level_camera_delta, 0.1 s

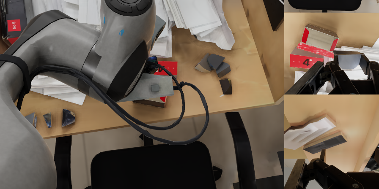R 445 457 410, -6 86 50, -99 2 -15, 87. L -70 703 271, -10 99 2, -98 -10 -16, 42. Camera 861, -4 95 31, 100 5 0

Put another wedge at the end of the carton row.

R500500500500500500501 L461518473487505497459
